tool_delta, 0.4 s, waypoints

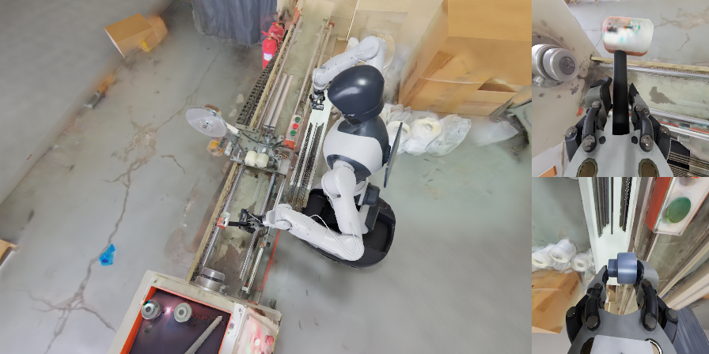R 336 1366 1188, 3 100 -3, -98 4 20, 46. L -120 1294 346, -82 57 -1, 9 15 98, 26. Camera 1655, 0 90 43, 100 0 0

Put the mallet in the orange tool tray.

R573528468516507557454 L566408462524511481474
